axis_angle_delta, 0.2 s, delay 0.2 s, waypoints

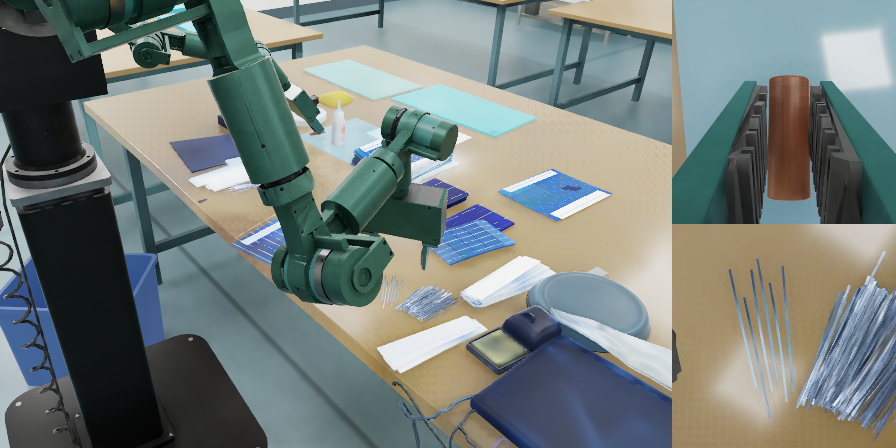R 441 -302 82, 24 18 -95, 61 -79 0, 80. L 685 409 30, 57 -2 -82, -4 -100 0, 15. Camera -124 -987 681, 45 73 -52, 85 -53 0

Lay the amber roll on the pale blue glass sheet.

right rotation: -0.60 -0.05 -0.80 0.6
left position: -0.1 0.0 -0.6; gripper: 1.1
